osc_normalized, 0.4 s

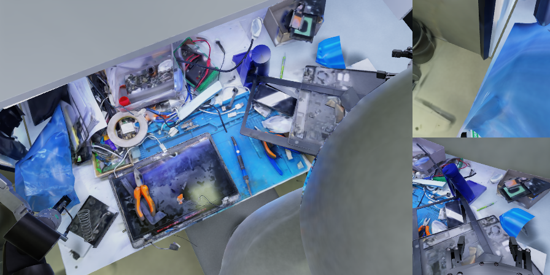R 254 -425 261, 74 34 -58, 41 -91 -3, 69. L 335 495 27, 38 18 -91, 43 -90 0, 67. Camera 129 123 819, 26 -12 -96, -43 -90 0

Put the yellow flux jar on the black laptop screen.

[0.000, 0.000, 0.000, 0.000, 0.000, 0.000, -1.00, 0.030, 0.012, -0.069, 0.000, 0.000, 0.000, -0.84]
